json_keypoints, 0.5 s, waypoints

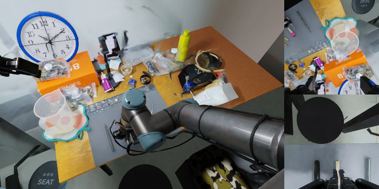R 339 94 22, -6 17 -98, -40 90 18, 6. L 379 356 413, 47 -1 -88, 3 100 0, 88. Camera 73 5 752, 58 3 -82, 3 -100 -1
{"right": {"points": [345.9, 73.5, 140.1, 343.7, 82.2, 19.8, 333.4, 105.1, 24.4]}, "left": {"points": [322.7, 357.4, 518.5, 380.7, 409.9, 412.8, 377.4, 302.4, 412.3]}}

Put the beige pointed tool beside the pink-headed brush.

{"right": {"points": [344.3, 73.7, 135.0, 344.6, 76.8, 13.6, 329.3, 110.3, 20.2]}}
